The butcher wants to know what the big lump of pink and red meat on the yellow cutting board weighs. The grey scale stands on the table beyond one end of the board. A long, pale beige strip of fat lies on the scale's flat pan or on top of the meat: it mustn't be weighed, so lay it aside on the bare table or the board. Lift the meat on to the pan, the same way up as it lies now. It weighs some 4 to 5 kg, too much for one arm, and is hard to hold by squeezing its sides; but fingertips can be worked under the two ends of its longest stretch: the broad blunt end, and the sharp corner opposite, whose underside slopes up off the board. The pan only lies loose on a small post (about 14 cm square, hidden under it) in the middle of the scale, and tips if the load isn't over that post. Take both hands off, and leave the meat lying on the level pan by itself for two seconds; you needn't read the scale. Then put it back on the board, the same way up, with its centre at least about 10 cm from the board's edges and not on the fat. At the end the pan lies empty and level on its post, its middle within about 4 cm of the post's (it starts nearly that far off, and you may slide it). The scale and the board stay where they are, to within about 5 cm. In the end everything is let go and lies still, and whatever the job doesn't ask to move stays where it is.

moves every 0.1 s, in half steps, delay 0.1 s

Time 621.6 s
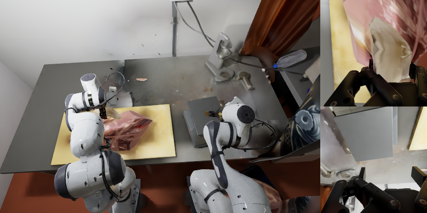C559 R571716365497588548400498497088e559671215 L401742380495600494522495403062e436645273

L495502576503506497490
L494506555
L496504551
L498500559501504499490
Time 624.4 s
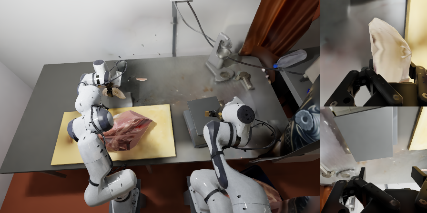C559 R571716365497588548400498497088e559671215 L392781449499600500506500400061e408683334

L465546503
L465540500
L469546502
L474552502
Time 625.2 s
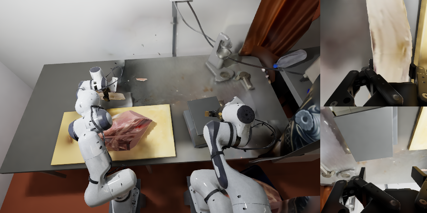C559 R571716365497588548400498497088e559671215 L380798449499600499506500400061e404692338

L494540503
L498528504
L499530501
L499526501
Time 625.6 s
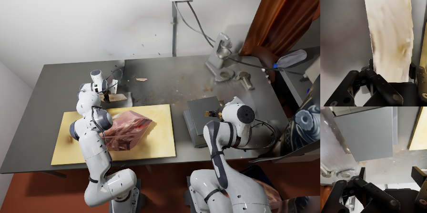C559 R571716365497588548400498497088e559671215 L379805449499600500506500400061e403696339

L500520503
L500516503
L500518503
L500520503
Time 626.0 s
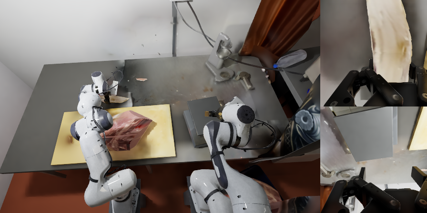C559 R571716365497588548400498497088e559671215 L379809449499600500506500400061e403698340

L501514501
L501512501
L501512501
L501512501
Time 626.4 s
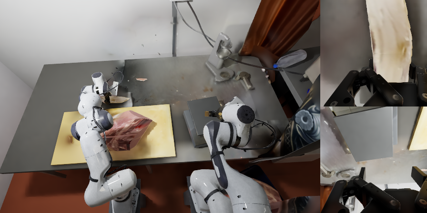C559 R571716365497588548400498497088e559671215 L379811449499600500506500400061e403699340

L500508503
L500504503
hold
L501504501
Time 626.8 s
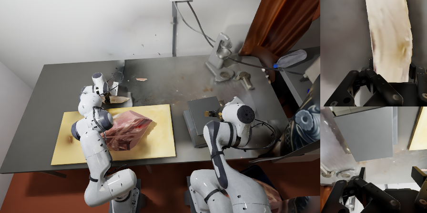C559 R571716365497588548400498497088e559671215 L379811449499600500506500400061e403700340

L501504501
hold
hold
hold
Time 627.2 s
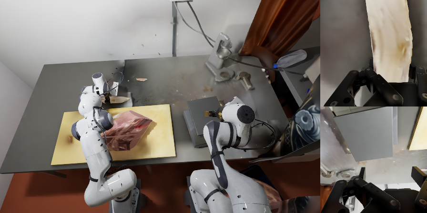C559 R571716365497588548400498497088e559671215 L379812449500600500506500400061e403700341

hold
hold
hold
hold
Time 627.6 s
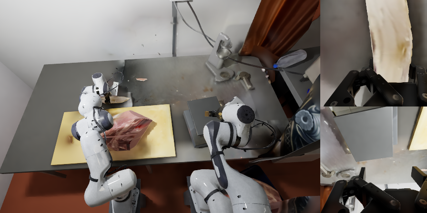C559 R571716365497588548400498497088e559671215 L379812449500600500506500400061e403700341

hold
hold
hold
hold
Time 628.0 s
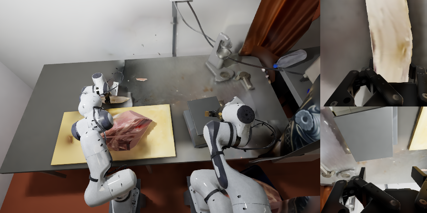C559 R571716365497588548400498497088e559671215 L379812449500600500506500400061e403700341

R490506504498498504500 L500500500501502499527
R480514508496496507500 L500498500501502499527
R459528514493494512500 L500498497500500500527
R447534520491492517500 L500496497500500500520
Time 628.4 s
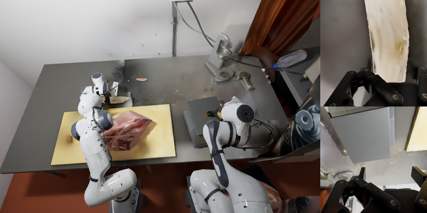C559 R568718366493588546400494495088e561669217 L379812449500600501505501400072e402700340

R458526517494494514500 L502498496500500500512
R461524517494494514500 L499482499
R453530517492492518500 L499468499
R451530518491492517500 L500466497
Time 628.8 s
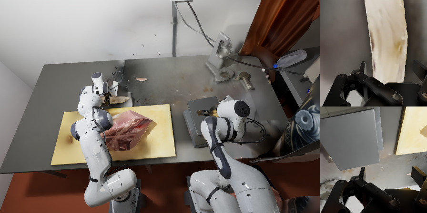C559 R558725369481589540402483491088e566664223 L379809449500600501506501400088e402698340

R458528523492492515500 L499456493500502497500
R454526518492492515500 L497444491503504494500
R453530517492492515500 L495438489503504494500
R456530520492492515500 L487448468506506492500
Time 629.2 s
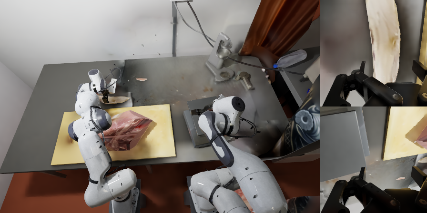C559 R548731372468589533405471487088e572658232 L378799449502600502504502400088e402692337

R453528520492492518500 L482462457510510488500
R454528518494492517500 L473466451512510486500
R457530518494494514500 L472464447513510485500
R457526518492494515500 L479470448515512483500
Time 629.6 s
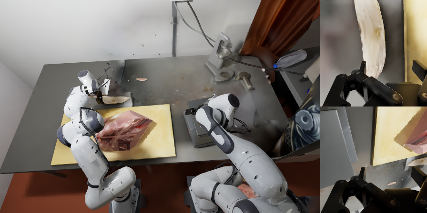C559 R538738375457586526410460484088e576653243 L373789440511599509499509400088e398681327

R456526520492492515500 L475476441516512485500
R471518516495494510500 L480482458510508490500
R471520513495496510500 L487480463509508489500
R464522512494494514500 L484476460513512485500
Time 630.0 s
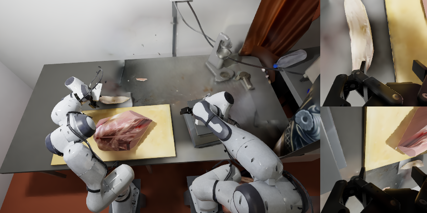C559 R531743378449584520414451483088e577649255 L368784431521597516493518402088e393672317

R454530518492492515500 L467470438516512482500
R470520517495496510500 L475478452512508489500
R470516515495496510500 L490480463509508489500
R464520512494494514500 L488476461512512486500
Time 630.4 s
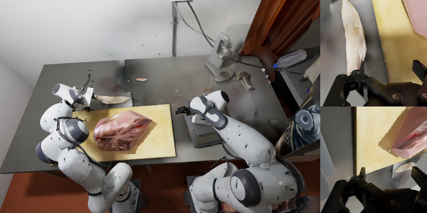C559 R523748381441580514420443482088e576647266 L363779421531592523488528405088e389668307

R456532520491492517500 L467468438515512483500
R470524517495496510500 L475478452510508490500
R470518515497496511500 L494488462510508490500
R461518512495494515500 L496492455513512485500
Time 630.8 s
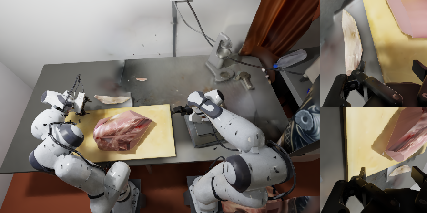C559 R516753383434575507426436482088e571646277 L359774411541587527484536408088e387665300

R453532520491492517500 L473488427516512482500
R471524519494496508500 L479490451509508489500
R473516515495496510500 L498498463509508492500
R469516510494494514500 L503502456513510488500
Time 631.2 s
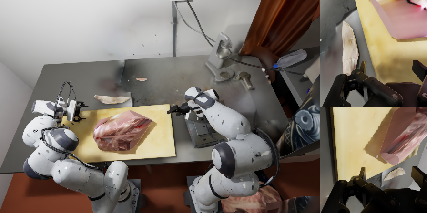C559 R508758386427569501432428483088e564646288 L355773401552580531482546413088e384664294

R457532518492492515500 L483506423516510482500
R468528519497496508500 L485502443510508488500
R468516516497496511500 L496502460510508490500
R467514512494494514500 L500502456512512489500
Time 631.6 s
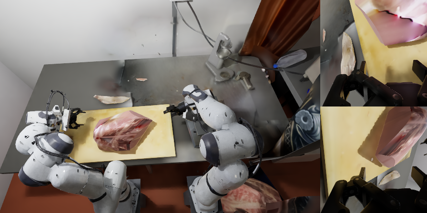C559 R500763388422562495440422483088e555649298 L353773389561572534481555418088e381665288

R457532518492492515500 L485506426515512483500
R470530517494496508500 L483504447510508488500
R468522513494496511500 L494508459512508489500
R466524510494494517500 L500512453515512486500
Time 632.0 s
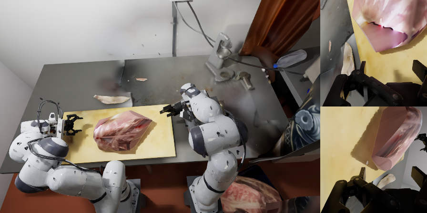C559 R493768390417555488447416485088e547653308 L351774377570562535481563425088e377667284

R464538512494494514500 L493514443513510485500
R467554506493494512500 L500530467512508486500
R470538500494494514500 L519538496510510490500
R482536501495496513500 L521538505509510492500
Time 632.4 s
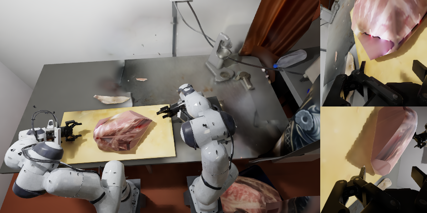C559 R486775391413545482457411487088e540660318 L352778369578552535483572433088e372671281

R487536501497496508500 L507534499507506493500
R484524498497496508500 L506524500506504495500
R486522500497498506500 L513524505504504496500
R492522500497498506500 L510522505503504497500
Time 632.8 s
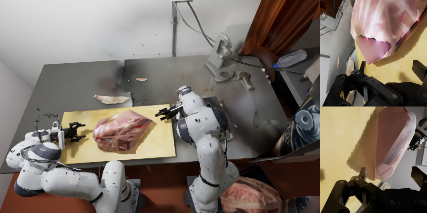C559 R483782390411539478463408489088e537666325 L355785370582546534484576437088e367677282

R492516500 L506518503503502497500
R494512503498500504500 L503514500
R496512501498500504500 L504512502503502497500
R494512500 L504512502
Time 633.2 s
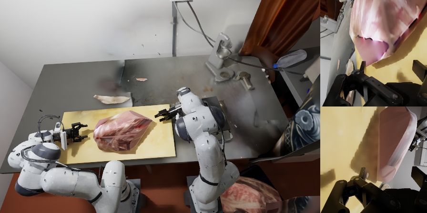C559 R481786390410536476465407490088e536670328 L357788370583543534485577438088e365681283

R493514501498498504500 L506514503503504497500
R493512501 L504514502
R499508501 L500508500
hold
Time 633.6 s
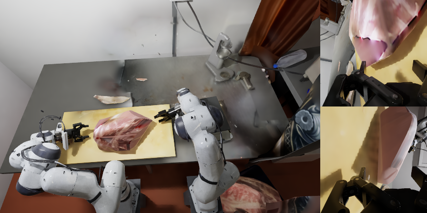C559 R480788390409534475467406491088e535672330 L358791371585541533485579440088e363683284

hold
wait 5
R496500501 L504502502
R492502500 L510504505
R483504499 L522510512
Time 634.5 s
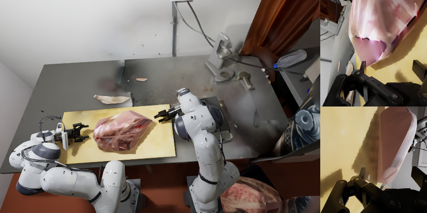C559 R480788390409533475468406491088e535672331 L359791371585542533485579440088e363683284

R477508496 L529516516
R472510496 L535516520
R472510496 L533514518
R472510496 L531508515
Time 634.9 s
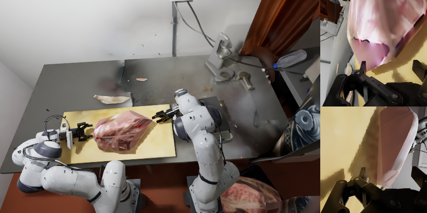C559 R475789389409533475468406491088e534673330 L365794373585542532485578440088e364683286

R473508498 L529506514
R472506496 L522502512
R472504496 L518500510
R472502496 L512500507
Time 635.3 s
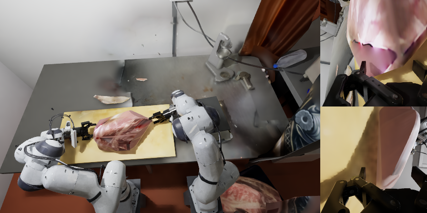C559 R469790387409533475468406491088e532673330 L370795376585542532484578440088e365681287

R475502496 L510500505
R483502497 L506500503
R487502498 L504498504
R487500498 L505498506
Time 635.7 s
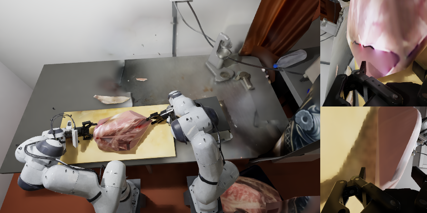C559 R465790386409533475468406491088e531673329 L372795376585542533484578440088e366681287

R486500497 L508498506
R487500498 L508498506
R490500498 L508498506
R490500498 L508496506
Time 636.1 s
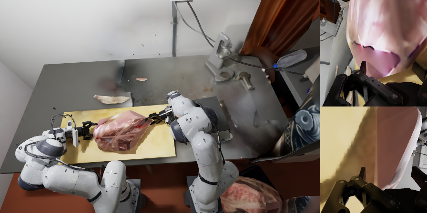C559 R462790386409533475468406491088e530673329 L372795376585542533484578440088e366681287

R493502498 L508496506
L507496504
L507496504
L507496504
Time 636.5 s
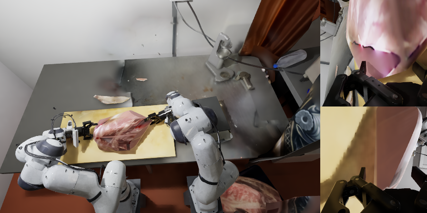C559 R461790385409534475468406491088e530673328 L372795376584542533484578440088e366681288

L507496504
L504496504
L504496504
L504496504
L504496504
L504496504
L504496504
L504496504
L504496504
R499500501500498500460 L504496504500500497460
R500498500500498500460 L504496504500500497460
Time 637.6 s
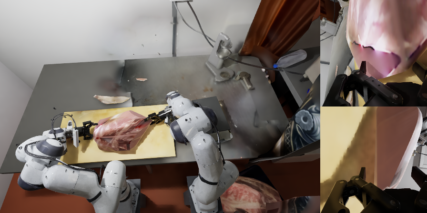C559 R461790386409534475468406491086e529673328 L372795377584542533484578440087e366680288

R500498500500500500460 L507494504500500497460
R501500499500500500460 L508492506500500497460
R501498499500500500460 L510492505500500497460
R497494500501498501460 L510490505500502497460
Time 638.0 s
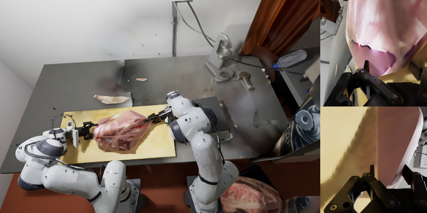C559 R462791386409534475468406491053e529673329 L372796377584543533484578440077e366681287

R497496500501500499460 L510488505500502497460
R496494501500500500460 L510486505500502497460
R496488501500500500460 L510482505
R496482501500500500460 L510476505
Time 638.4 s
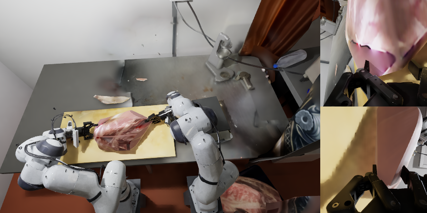C559 R462791386409534475468406491048e530673329 L372796377584543533484578440076e366681288

R496474501 L510468505
R494466503 L508462503
R493460501 L507456502
R492458500 L507452499
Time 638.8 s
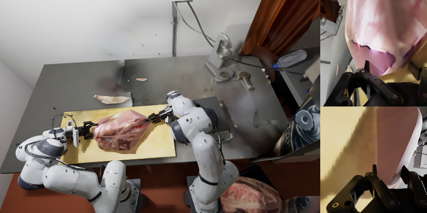C559 R462789386410535475467406491048e530672327 L372795377584543534483579441076e367680287

R492458500 L507452499496500496490
R492458500 L507454499
R491464503 L506460500497502494490
R491470503 L507466502497502494490
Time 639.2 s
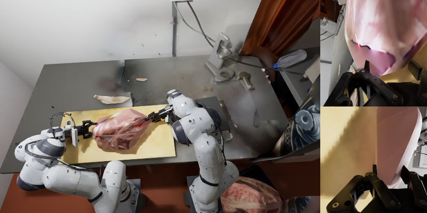C559 R462784385410535475466406491047e532669325 L372790377583543534483579441076e368677287

R490478501 L506472500497502494490
R492480500 L507474499
R492480500 L507474499
R490480501 L506474500
R491480503 L506474500
R491480503 L506474500
R491480503 L506474500
R491480503 L506474500
R491480503 L506474500
R491480503 L506474500
R491480503 L506474500
R491480503 L506474500
R491480503 L506474500
R497476503 L513470502
R501472501 L517466503496502496490
R518460502 L532456505496504496490
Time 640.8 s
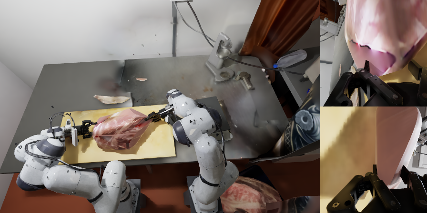C559 R463783386410535475466406491047e533668325 L373790377584543534484579441076e369676287

R530450502500502503490 L544448508496504496490
R547440503 L560438512496504496490
R554434502501502504490 L569434515497504497490
R561430503501504504490 L575428515497506497490
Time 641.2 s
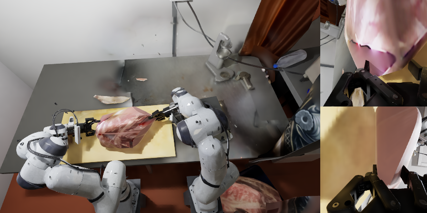C559 R472777386409535477466406492047e538664321 L381783379585542532483579441076e374671287

R564428501 L576426517497506497490
R564426501500504503490 L577428515496506496490
R562428502 L576428514496504496490
R557436502498504504490 L570434514496506496490
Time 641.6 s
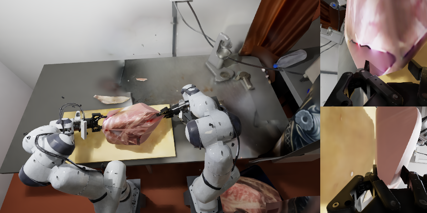C559 R487766386408535480466406492047e546657316 L397773383586542530481579442076e384662288

R552442500 L566440515497506497490
R538454500500502503490 L552450512497504497490
R541458500500502503490 L556456513497504497490
R548462499500504503490 L562460516496506496490
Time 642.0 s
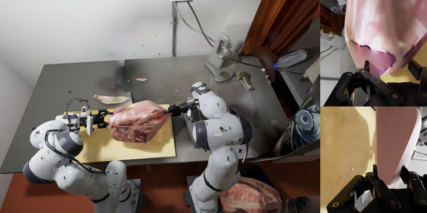C559 R499759387408535482466406494046e553654311 L409766385586543527479579442076e394657289

R552464500501504504490 L566460520496508496490
R554468502501504504490 L569466521496508496490
R552472500501504504490 L567470519497506497490
R557476499500506503490 L572472521497506497490
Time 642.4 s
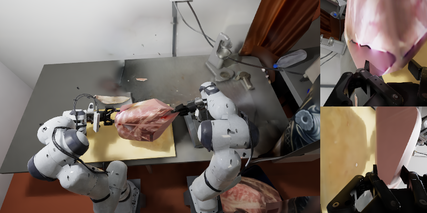C559 R511756386407535486466406495046e557652308 L421763388587543523477579443076e399655291

R533474500 L549474514497504497490
R531474501501504504490 L546472517497504497490
R537478501501504504490 L553474519497506497490
R561480501501506504490 L578476525496508496490
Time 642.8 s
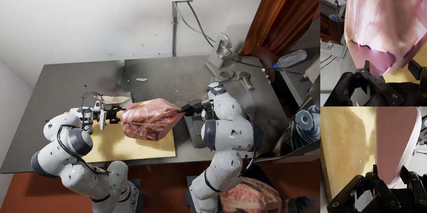C559 R521756386407535490465406496046e560652307 L431763391588543521475579444076e402654293

R545478501 L563476520496506496490
R532476502501502504490 L552476517496506496490
R532478502500502503490 L550476519497506497490
R558478500500504503490 L576474525497508497490
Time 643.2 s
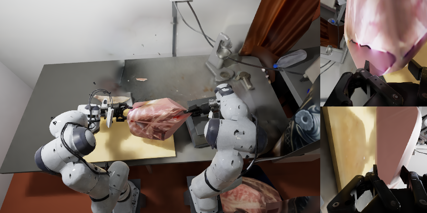C559 R532756385407535494465406498046e563651307 L442763393589543517473579445076e404654295

R545476501 L563474520496506496490
R535478503501502504490 L553474519496506496490
R534480504501502504490 L553476521497506497490
R558480500501506504490 L578476528497508497490
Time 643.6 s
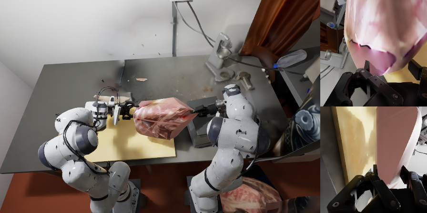C559 R543755385407535497465406499045e566652308 L454762396589543514470579446076e406655298

R547478500501504504490 L566474520497506497490
R535476503501502504490 L556474519496506496490
R534478507501502504490 L553474521496506496490
R556478505501504504490 L577474527496508496490
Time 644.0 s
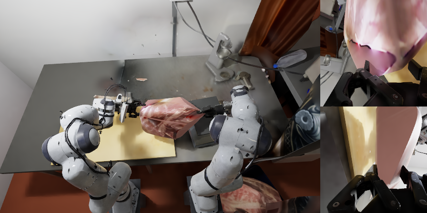C559 R554755385406535500465406500045e568653309 L465762399590543510468578447076e407656302

R545476501501504504490 L566472520499506496490
R537476501501502504490 L557472517497506497490
R535478503501504504490 L556474522497506497490
R558480503501506504490 L580474527497508497490
